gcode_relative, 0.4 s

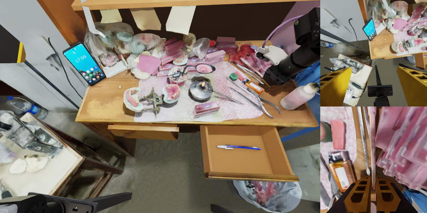R 491 -322 182, 25 2 -97, 60 -79 14, 6. L 279 347 454, 46 -2 -89, -4 -100 0, 93. Camera 108 12 612, 48 11 -87, 12 -99 -6

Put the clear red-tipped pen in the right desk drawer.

T1 G91 G1 X-4.7 Y-5.7 Z15.2 A0.0 B-0.6 C-0.6 S0.0
